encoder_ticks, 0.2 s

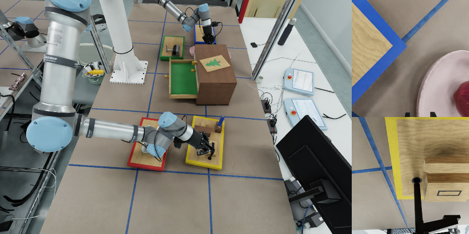R joints 63 -100 87 -21 91 -124, 583 -730 158, 73 -10 -67, 14 99 1, 12. L joints -51 -119 -69 -147 -117 -111, 657 312 62, 32 -32 -89, 64 -62 46, 30. Camera 415 -1131 1006, -2 57 -82, 100 5 1
2768,910,3039,1807,3084,635,12,1466,697,1262,379,712,783,30

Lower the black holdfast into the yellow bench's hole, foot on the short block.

2763,912,3031,1813,3080,637,0,1466,697,1262,379,712,783,30
